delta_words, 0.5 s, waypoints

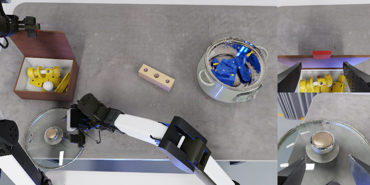R -261 810 220, -85 52 -10, -11 1 99, 61. L -364 589 495, 4 77 63, 100 0 -6, 61. Camera 882, 1 91 41, 100 -1 0

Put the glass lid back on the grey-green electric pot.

R left 47 down 22 near 13 ccw 1 tipleft 1 open 1 L right 2 down 39 away 32 tipaway 0 open 1
